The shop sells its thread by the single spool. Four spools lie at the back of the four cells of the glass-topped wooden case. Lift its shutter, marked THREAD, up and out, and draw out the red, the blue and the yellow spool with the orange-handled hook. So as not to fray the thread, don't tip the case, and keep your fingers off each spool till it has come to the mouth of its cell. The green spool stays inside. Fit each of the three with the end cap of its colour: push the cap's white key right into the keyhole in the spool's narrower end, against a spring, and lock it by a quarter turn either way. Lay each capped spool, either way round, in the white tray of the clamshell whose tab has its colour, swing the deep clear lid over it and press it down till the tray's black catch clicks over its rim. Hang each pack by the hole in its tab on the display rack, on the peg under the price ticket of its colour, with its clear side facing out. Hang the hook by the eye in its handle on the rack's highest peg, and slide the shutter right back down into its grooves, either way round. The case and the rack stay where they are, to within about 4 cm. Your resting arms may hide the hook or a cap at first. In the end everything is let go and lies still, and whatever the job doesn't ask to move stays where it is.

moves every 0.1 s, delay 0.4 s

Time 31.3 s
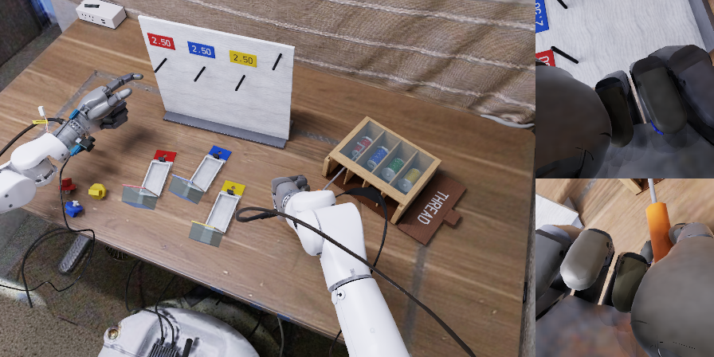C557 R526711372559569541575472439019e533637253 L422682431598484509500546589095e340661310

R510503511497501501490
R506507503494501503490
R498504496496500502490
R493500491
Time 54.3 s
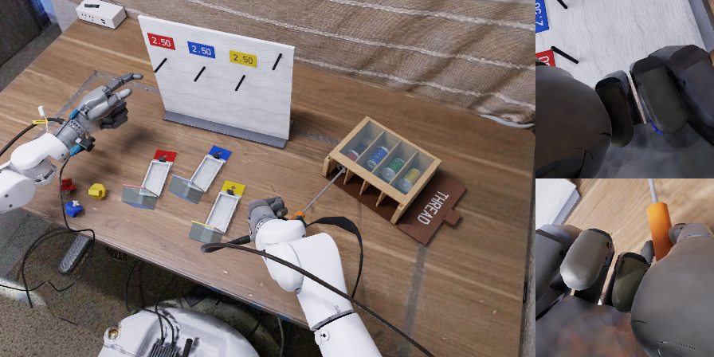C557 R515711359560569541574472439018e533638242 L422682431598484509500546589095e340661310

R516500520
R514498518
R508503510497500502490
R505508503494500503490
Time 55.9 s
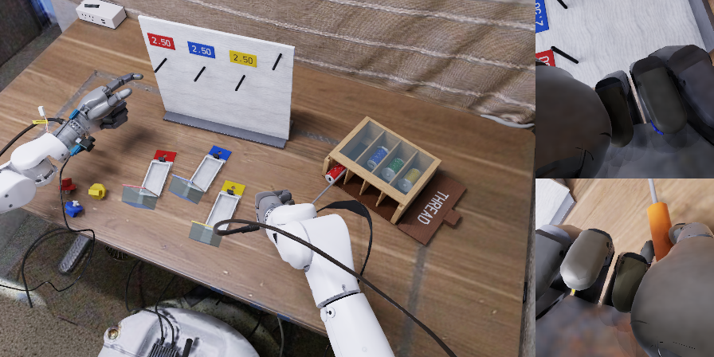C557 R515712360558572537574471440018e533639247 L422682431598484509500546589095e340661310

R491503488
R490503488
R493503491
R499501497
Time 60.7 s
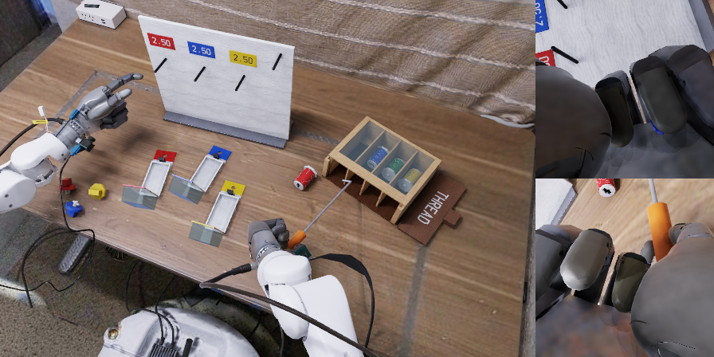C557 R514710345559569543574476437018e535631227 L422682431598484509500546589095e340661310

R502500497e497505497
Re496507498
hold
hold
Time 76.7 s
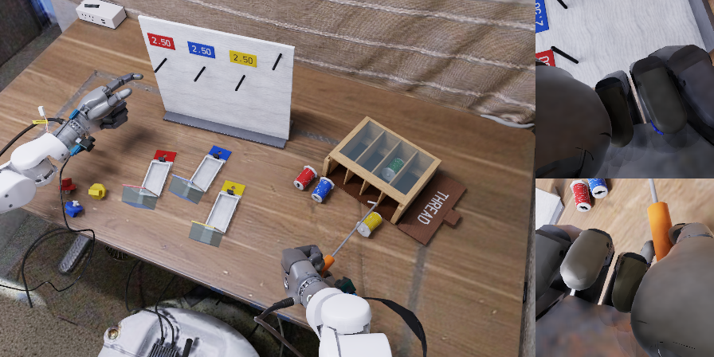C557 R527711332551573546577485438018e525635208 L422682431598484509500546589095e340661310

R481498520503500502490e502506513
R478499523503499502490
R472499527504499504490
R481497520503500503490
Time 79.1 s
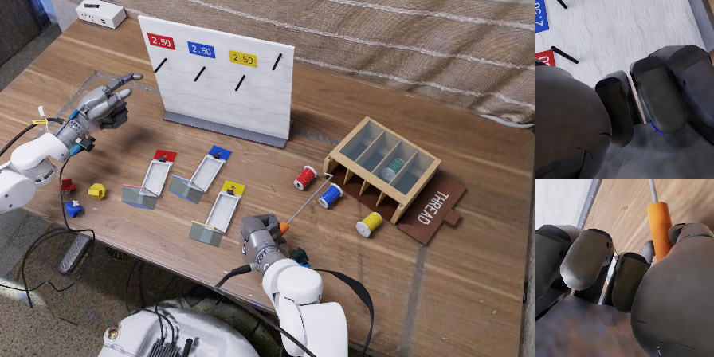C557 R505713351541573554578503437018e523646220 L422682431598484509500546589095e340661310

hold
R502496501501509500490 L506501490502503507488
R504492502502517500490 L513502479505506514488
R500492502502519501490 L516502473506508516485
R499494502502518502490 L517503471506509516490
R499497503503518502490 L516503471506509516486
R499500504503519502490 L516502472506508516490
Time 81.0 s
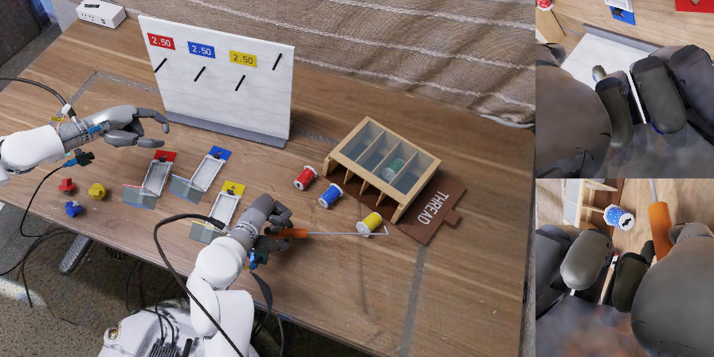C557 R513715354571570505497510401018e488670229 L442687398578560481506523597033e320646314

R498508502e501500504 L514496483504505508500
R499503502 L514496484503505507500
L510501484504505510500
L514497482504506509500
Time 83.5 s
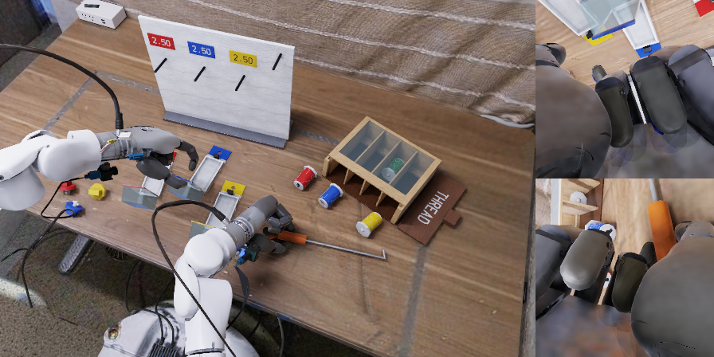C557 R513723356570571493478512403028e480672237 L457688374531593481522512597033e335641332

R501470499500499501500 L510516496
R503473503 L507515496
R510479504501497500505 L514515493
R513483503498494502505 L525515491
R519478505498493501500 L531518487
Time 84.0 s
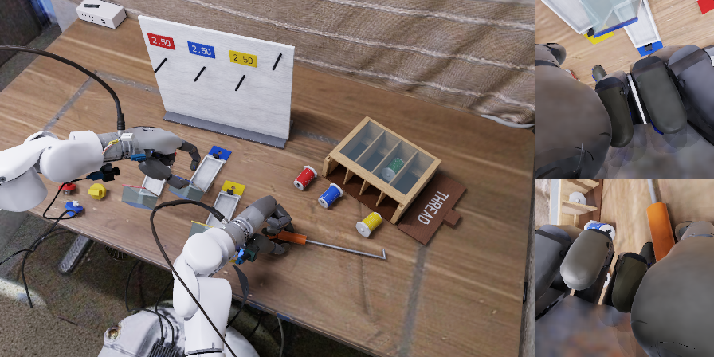C557 R512721355570571492478510403028e480672237 L459689374531593482522511597033e336641332

R516481505500496500500 L519512492
R518485505500494501506 L518512494
R520488506498490503506 L525513494
R529484506497490502500 L532516488500501500500
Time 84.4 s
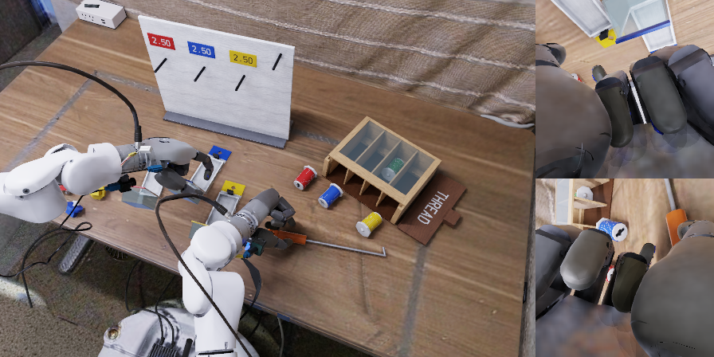C557 R514715355567574495485507401032e484671236 L467694371531593481522512597033e343645332

R523485505499495500500 L519511492
R522487506500494500506e524491503 L518511494
R519491506498490503506e530487504 L525513493
R530489505497490501500 L532516488
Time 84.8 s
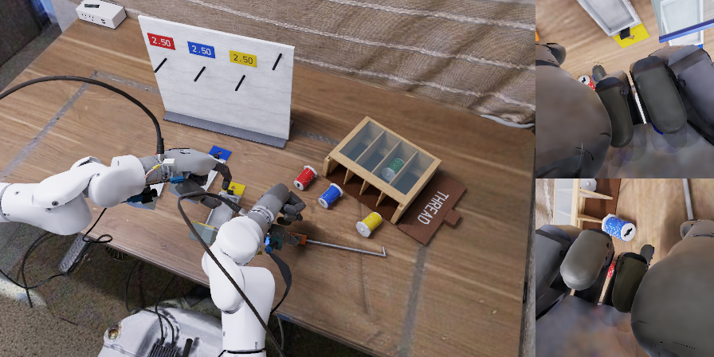C557 R519712356564577500497502400037e492669236 L477699368531593481523512597033e353649332

R525489505499495500500 L519511493
R522491505498494501506 L518511494
R520494506497490503506 L525513493
R529491506497490502500 L532515488
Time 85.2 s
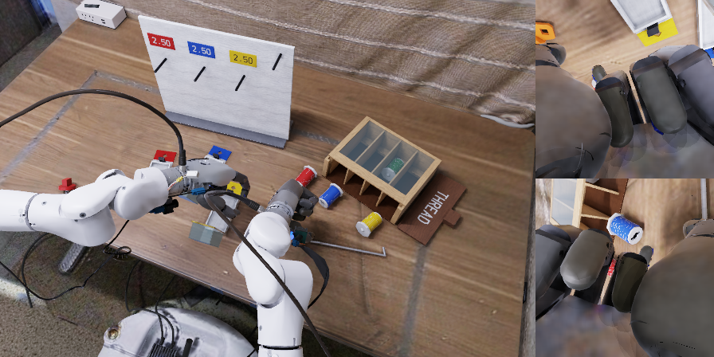C557 R525709358560580505509499400042e502665237 L487703364532593481523512597033e362651331

R531491506497490502500 L532516487
R530492507496489502500 L531516488e532505483
R530492507496489502500 L530517487
R533493508496487504500 L517513492
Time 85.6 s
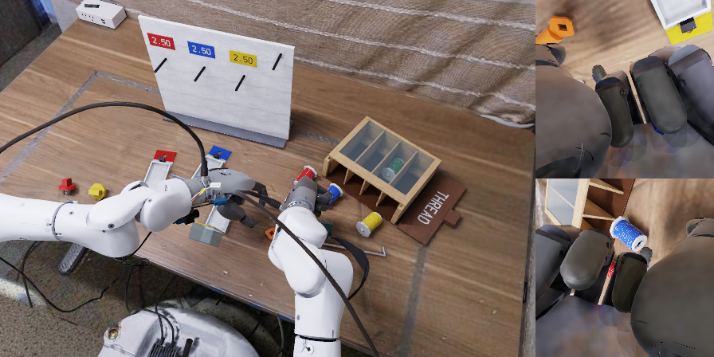C557 R532709359556583508522495403046e511660240 L497707361532593482523511597033e373653329

R537496509495485504500 L504507498
R541497508494486503500 L498504501
R535496508495488503500e527457528 L498503500
R528496508497490502500e519464525 L498503500
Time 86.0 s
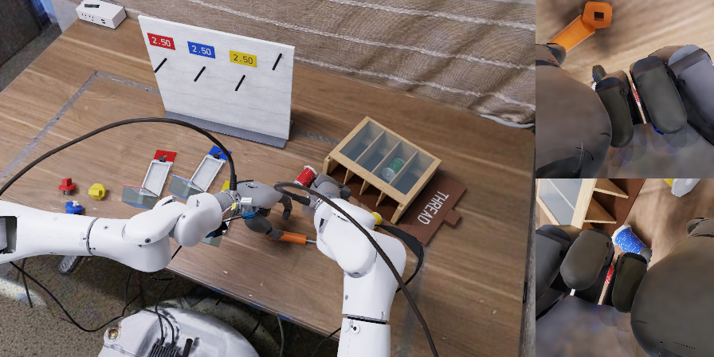C557 R540708361548587512540491409047e522650246 L509711357531593482524511597033e385654324

R525497507498492501500 L498503500
R519498506498494501500 L498503500
R514497507499495501500 L499502500
R510497507500496501500
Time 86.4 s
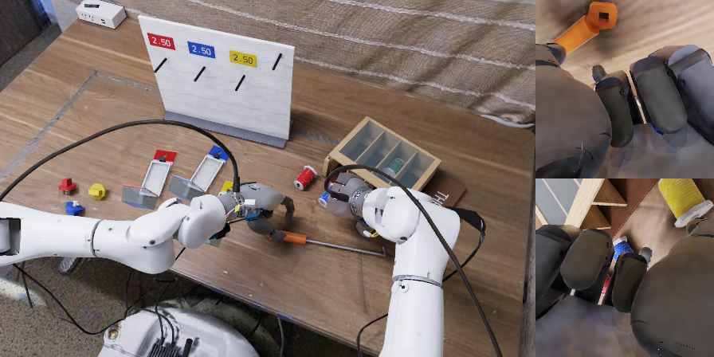C557 R551710363539591514558488420047e533636256 L510712357531593482523511597033e386654323

R508498507500496501500
R507499506499496501500
R507498506499496501500
R506497507500497501500
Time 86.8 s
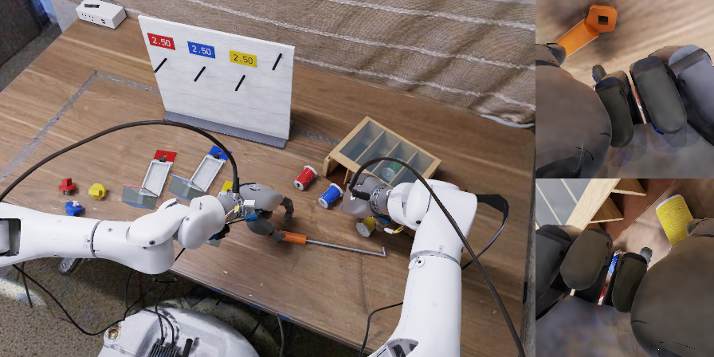C557 R557711363536592514565486426047e535629263 L510713357531593481523512597033e386655323

R504496507
R501496505
R500497504
R500497503
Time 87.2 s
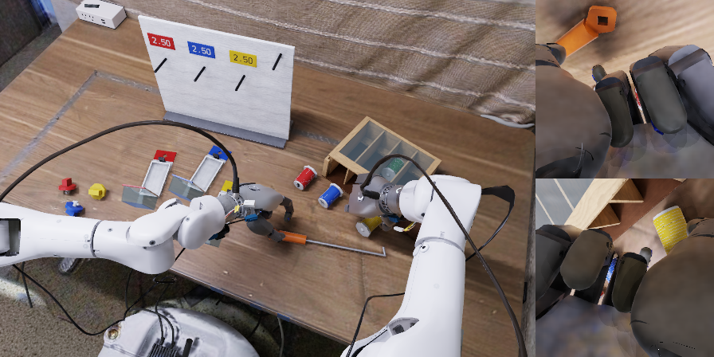C557 R560713364533593514570486430047e535627268 L510713357531593481523512597033e386655323

R500497503
R500497503
R500498503
R500499502
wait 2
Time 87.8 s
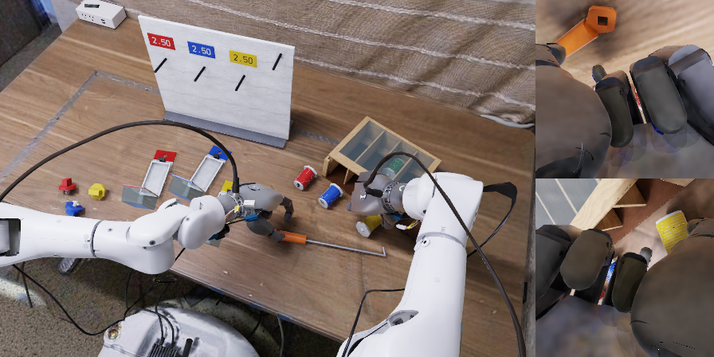C557 R561712365533593514570486430047e535626270 L510713357531593481523512597033e386655323

hold
L500508500
L500514500500499500500
L498517499
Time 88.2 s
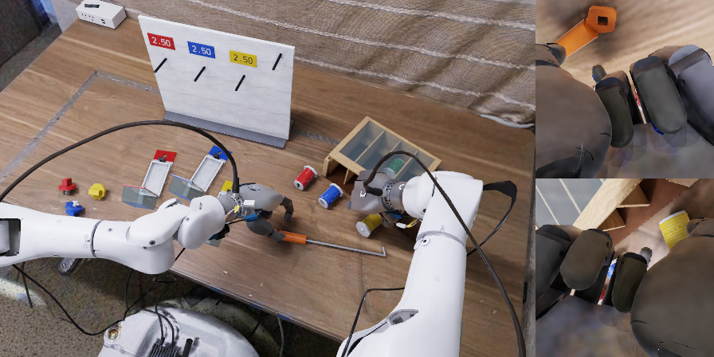C557 R561712365533593515570486430047e535626270 L510713357531593481523512597033e386655323

L499510499
L500508500499499500500
L500507500
L499509499
L499508500
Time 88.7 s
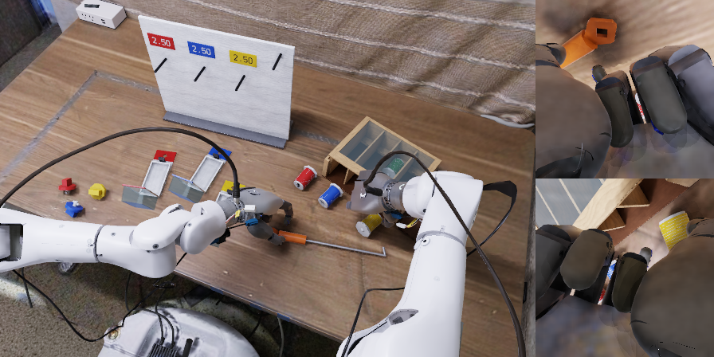C557 R561712365533593515570486430047e535626270 L510717357531593482522512597033e386656321

L500508500500499500500
L500508500
L500506499
L499503500500499500468
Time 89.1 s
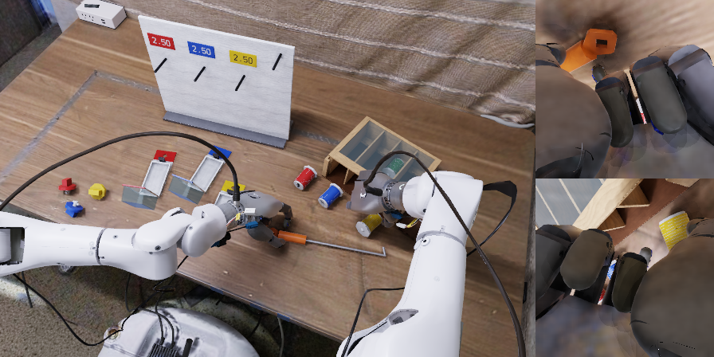C557 R561712365533593515570486430047e535626270 L510720356532593481522512597033e387657320

L499501500500499500468
L499501500500500500485
L499501500500500500485
L499501500500500500485
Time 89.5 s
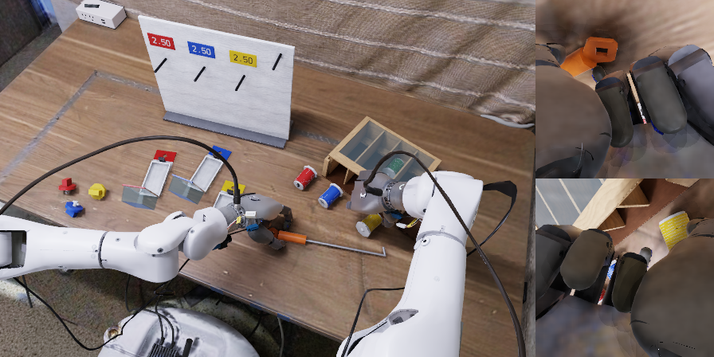C557 R561712365533593515570486430047e535626270 L510722357532593482521512597026e387657318

hold
hold
hold
hold
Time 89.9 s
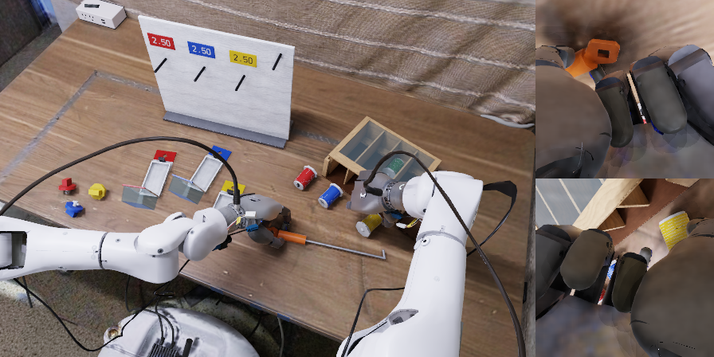C557 R561712365533593515570486430047e535626270 L510722357532593482520512597018e387657319

L499487500501501501490
L498473500
L499463500506505502490
L500460501511509504490
L497464500513512506490
L496466501515513506490
L495467504515513506490
L496469504515513507490
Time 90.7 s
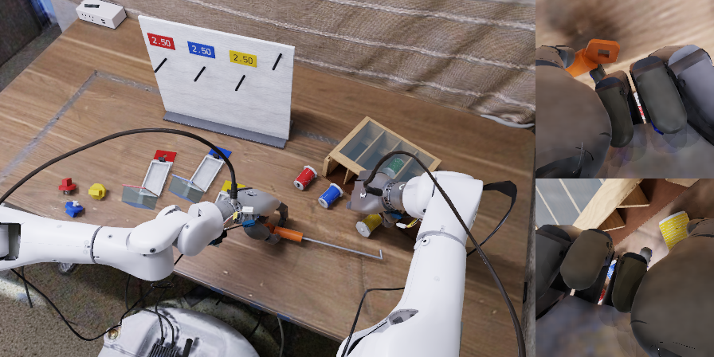C557 R561712365533593515570486430047e535626270 L507715356527595484523509597018e385654323

L497469508515513507490
L497470509515514507490
L497471512515513507490e496472520
L498472513515513507490e496472518
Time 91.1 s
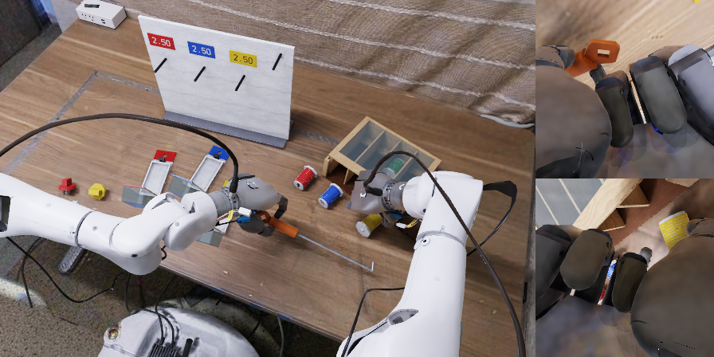C557 R561712365533593515570486430047e535626270 L504704356516599498539496592018e383645334

L498474514514513507490
L498473516515513507490
L499472518515512507490
L499474518515512507490
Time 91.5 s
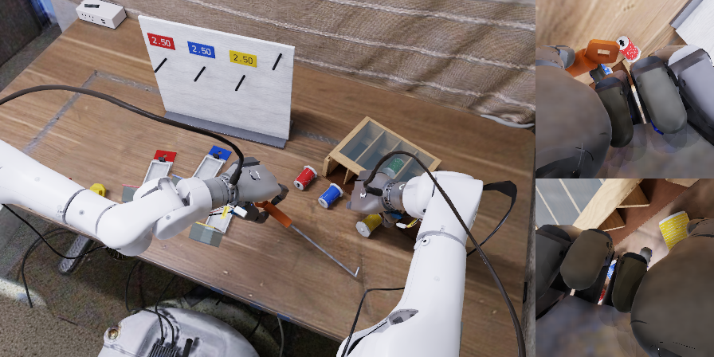C557 R561712365533593515570486430047e535626270 L502694359506599515556484581018e382633343

L499475519515513507490
L499475519514513507490
L499474520515512507490
L500474521515512507490
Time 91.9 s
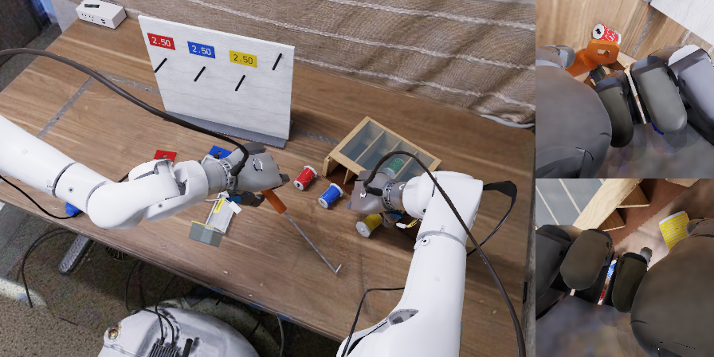C557 R561712365533593515570486430047e535626270 L500686365499594533572478566018e380622349

L500476521514512507490
L500476524515512507490
L500477527515512507490
L500477528515512507490
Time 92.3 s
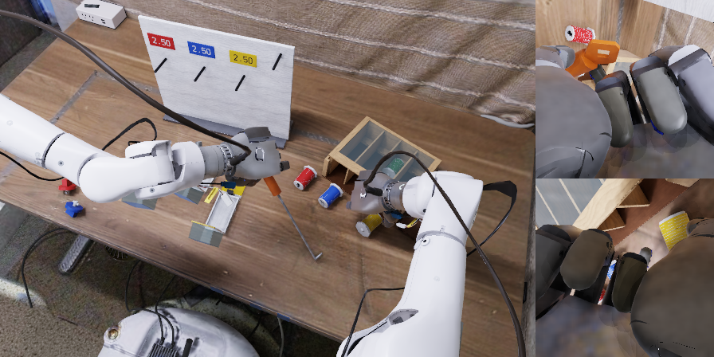C557 R561712365533593515570486430047e535626270 L499678371496586551584476548018e378610353

L500478530515512507490
L501479531515512508490
L501480533515511508490
L503480534515511507490
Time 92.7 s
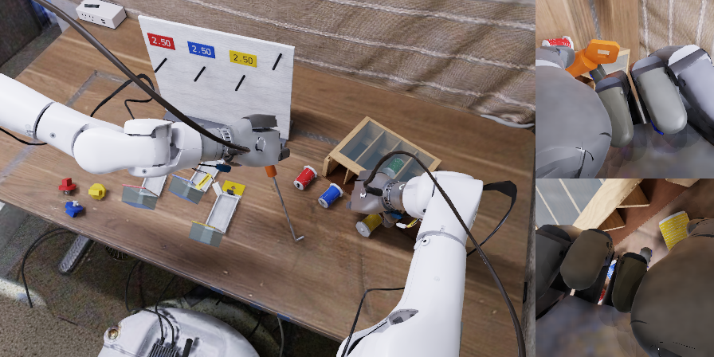C557 R561712365533593515570486430047e535626270 L499671379498575567594478527018e377599355

L503482533513511507490
L503485530511509506490
L503486526510507504490e503492499
L503490520508506503490e503496499
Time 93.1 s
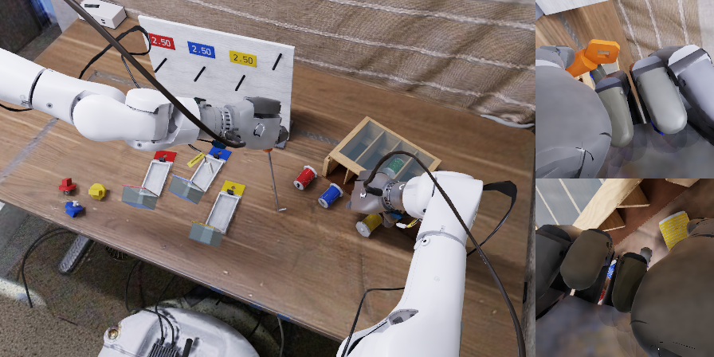C557 R561712365533593515570486430047e535626270 L499665390503560580599486506018e377590355

L503492516505504503490
L502493514505503503490
L503491511505503502490
L502493509504503501490
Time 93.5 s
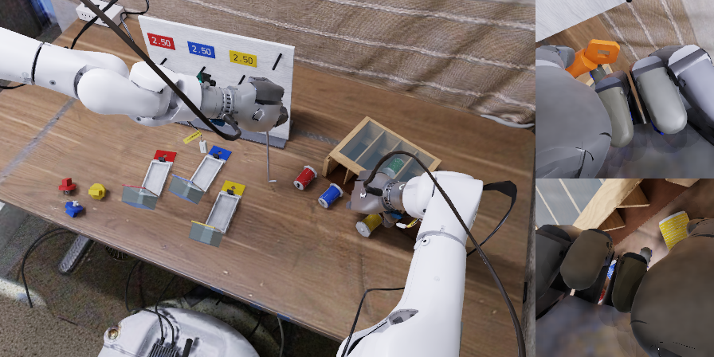C557 R561712365533593515570486430047e535626270 L499661401510549587600494492018e378585355

L503494508503503501490
L502494509503502501490
L502493509504502501490
L502494506503502501490
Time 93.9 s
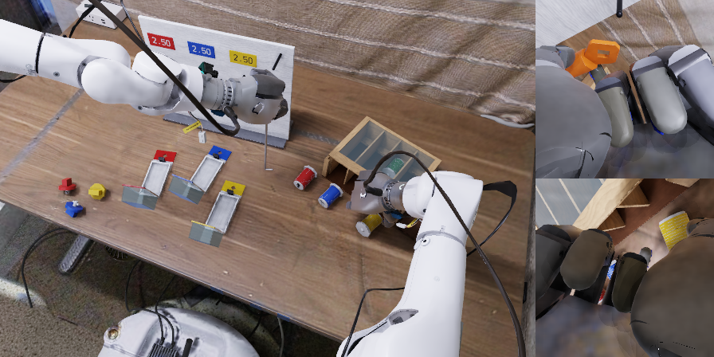C557 R561712365533593515570486430047e535626270 L500660405512544589599498487018e379584354

L502496503
L502495501
L502495501
L502496501
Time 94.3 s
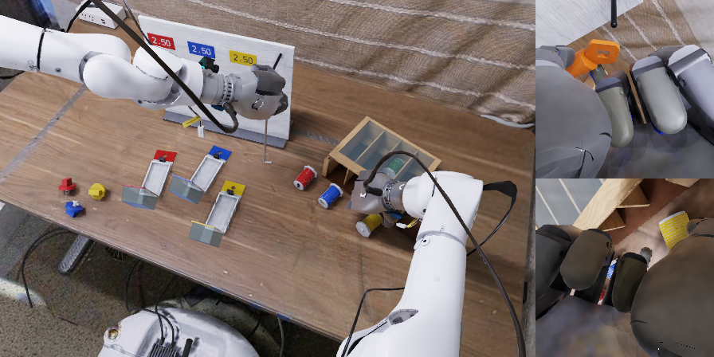C557 R561712365533593515570486430047e535626270 L500659408514542590599500485018e380583354

L502496500
L501497500
L501498500
hold
hold
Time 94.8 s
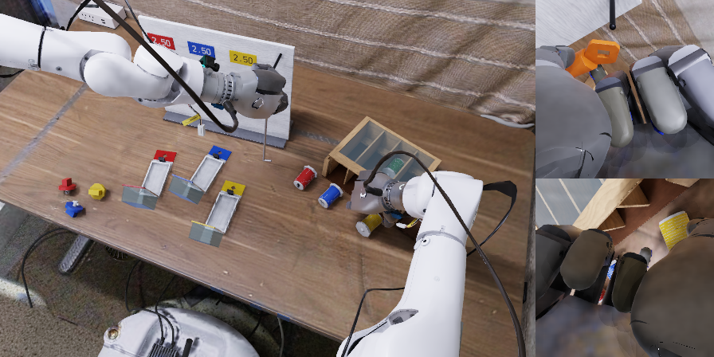C557 R561712365533593515570486430047e535626270 L500659409514541590599501484018e380583354

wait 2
L503498506500501499490
L505497512499503497490
L504498516499502497490
L502501516
L503503512
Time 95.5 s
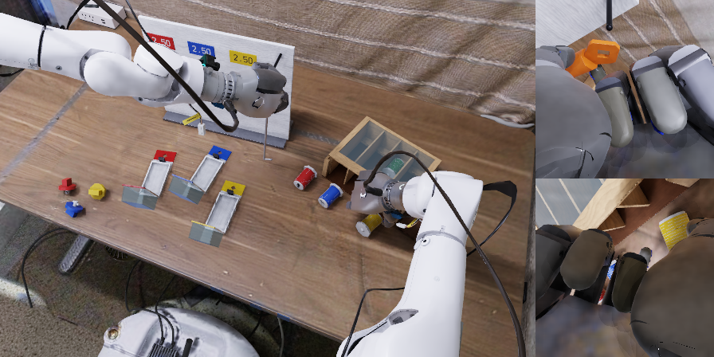C557 R561712365533593515570486430047e535626270 L501658409515541590599501483018e381583354

L504503510
L503503511
L503503510499500500490
L502503508
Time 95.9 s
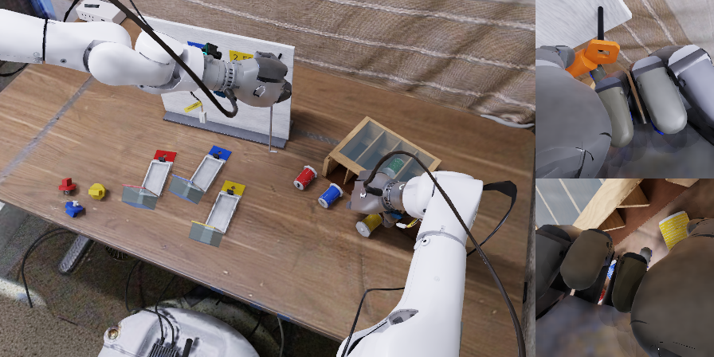C557 R561712365533593515570486430047e535626270 L502657415519541589598498481018e382584354

L502503507
L502503507
L502504506
L502504506
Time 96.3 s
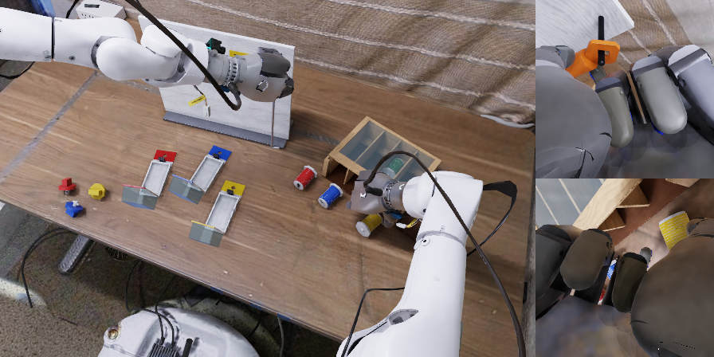C557 R561712365533593515570486430047e535626270 L504657418519541589598498480018e385585353

L501503504
L500503501
L500503500
L500503499
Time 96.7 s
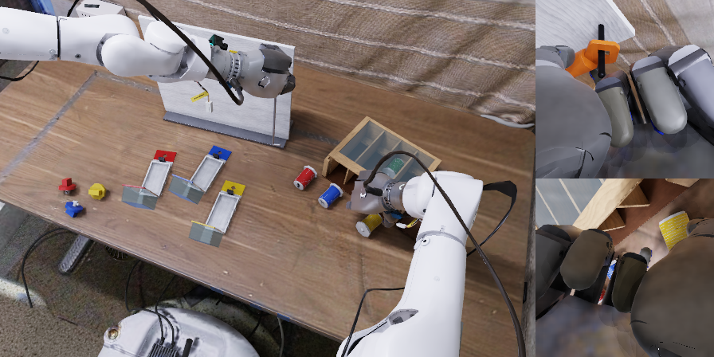C557 R561712365533593515570486430047e535626270 L504658421519541589598498480018e387586353

L500502499
L500502499
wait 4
L499501500500500500519
L499501500500500500519
L499501500500500500513
hold
hold
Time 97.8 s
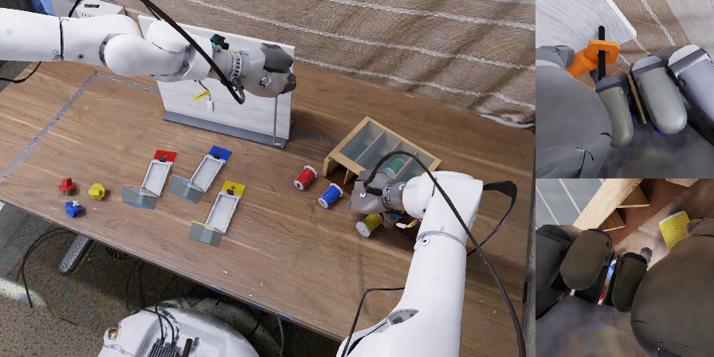C557 R561712365533593515570486430047e535626270 L505658422519541589598497480018e387587352

hold
hold
L495499487
L490497473
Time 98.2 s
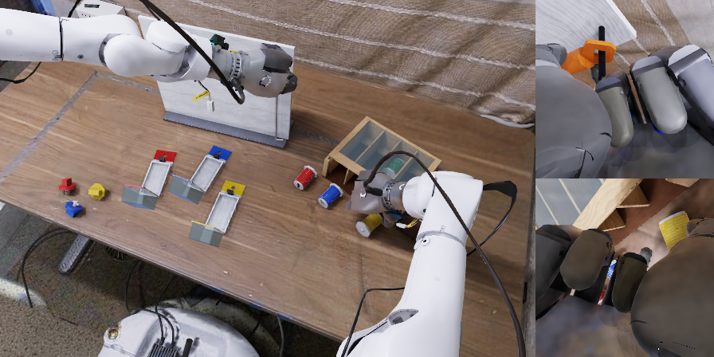C557 R561712365533593515570486430047e535626270 L505658422519541589598497480031e387587353

L482502470498498500500
L477504475496496499500
L481504485497496499500
L480506490496495499500
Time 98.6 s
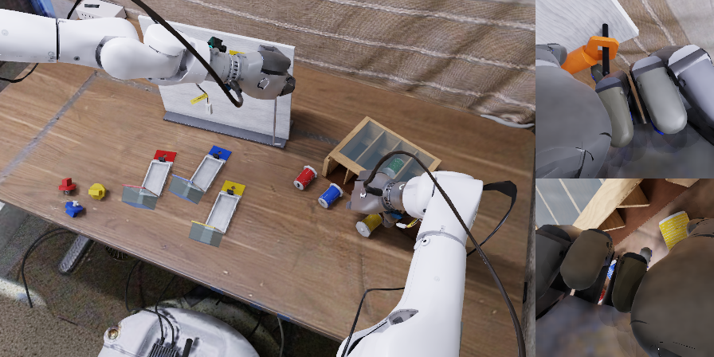C557 R561712365533593515570486430047e535626270 L503659419518541589598498482031e384586353

L475509491495493499500
L469512491494492500500
L482507493496496500500
L483507493497496499500
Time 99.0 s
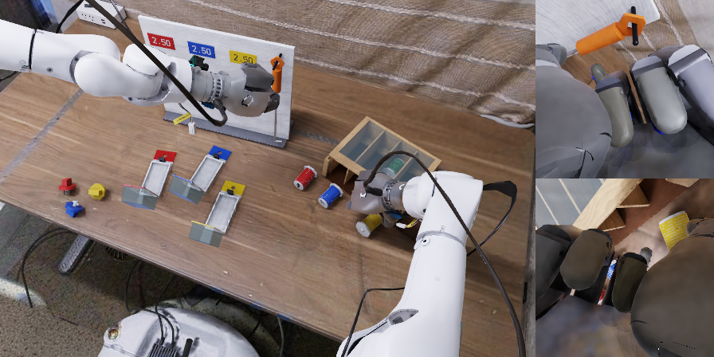C557 R561712365533593515570486430047e535626270 L494662411513545588599497487031e375585355

L476509493496493499500
L469516490494492500500
L482510492496496500500
L482509493496495499500
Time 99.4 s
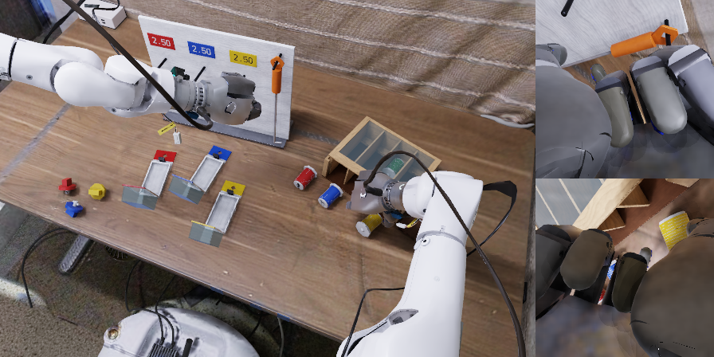C557 R561712365533593515570486430047e535626270 L484666408505550586600496497031e367586356

L476511492495493499500e480510499
L469517490493492500500
L482510492496495499500
L483507494496495499500
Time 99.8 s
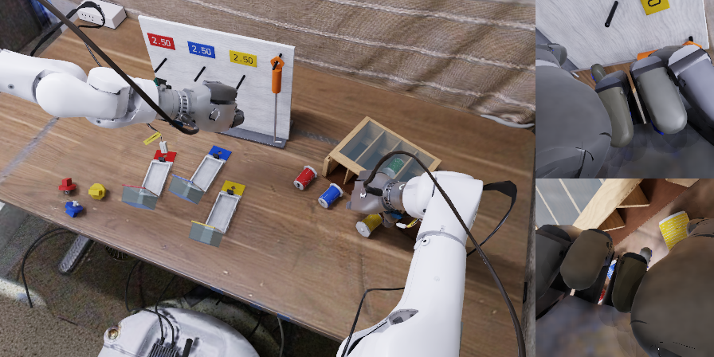C557 R561712365533593515570486430047e535626270 L475670405497555583600496506031e360588356

L476511492495493499500
L469516491494492500500
L481511492496496500500
L482509493496495500500
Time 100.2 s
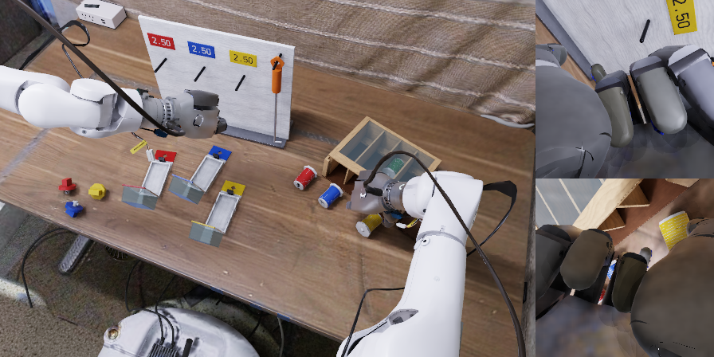C557 R561712365533593515570486430047e535626270 L465675403490561579599496516031e353591355

L475510493495493499500
L469516491494492499500
L481511494496495500500
L482510493496495500500
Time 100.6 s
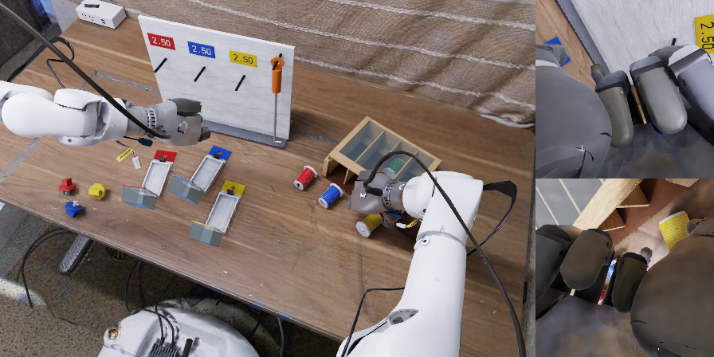C557 R561712365533593515570486430047e535626270 L455680400483566574597497525031e347593353

L475511493495493499500
L468516491494491500500e477512490
L481510494496494500500e486510493
L483509493496495499500
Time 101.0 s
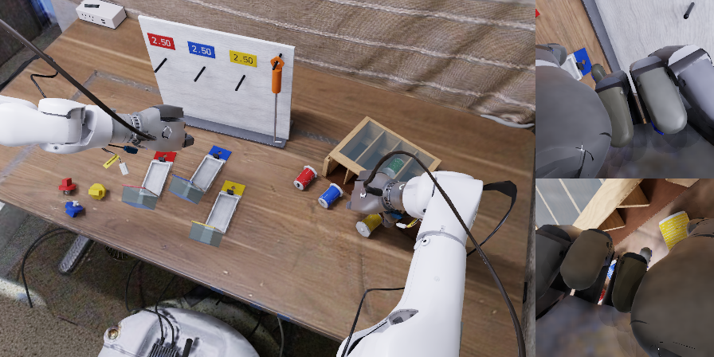C557 R561712365533593515570486430047e535626270 L445685397477570568594499534031e340595351

L477510493496493499500
L468515492494492500500
L481510493496495500500
L481509495497495499500
